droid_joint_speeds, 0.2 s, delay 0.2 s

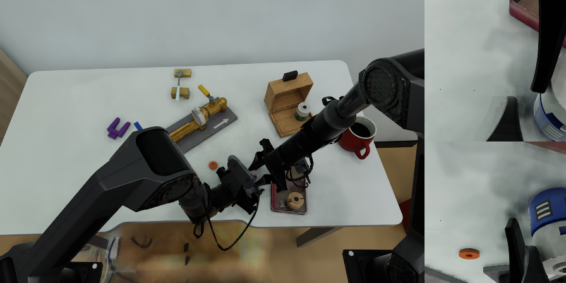R joints 15 129 -48 75 35 20, 251 -103 51, -10 55 -83, -98 -19 0, 39. L joints -57 149 -56 -3 -54 3, 246 -94 18, 46 -68 -58, -83 -56 1, 65. Camera -10 0 728, 48 2 -87, -3 -100 -3

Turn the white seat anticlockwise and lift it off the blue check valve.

[0.00, 0.00, 0.00, 0.00, 0.00, 0.00, 1.00, 0.00, 0.00, 0.00, 0.00, 0.00, 0.00, 0.74]
